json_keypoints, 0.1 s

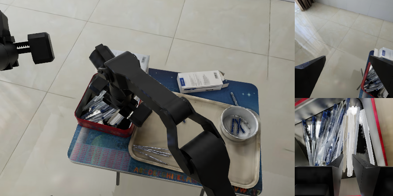R 349 143 37, 12 13 -98, -43 -89 -17, 16. L 329 365 273, 68 31 -66, 39 -92 -2, 86. Camera -31 -9 719, 54 9 -84, 17 -98 0
{"right": {"points": [334.1, 126.8, 155.2, 356.8, 158.6, 40.3, 341.1, 126.4, 34.0]}, "left": {"points": [246.7, 328.6, 352.1, 349.4, 316.7, 271.3, 307.9, 414.2, 273.8]}}

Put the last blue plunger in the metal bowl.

{"right": {"points": [334.8, 126.8, 163.9, 357.7, 159.1, 49.1, 341.7, 126.1, 42.6]}, "left": {"points": [246.4, 328.4, 352.0, 349.1, 316.4, 271.1, 307.7, 413.9, 273.6]}}
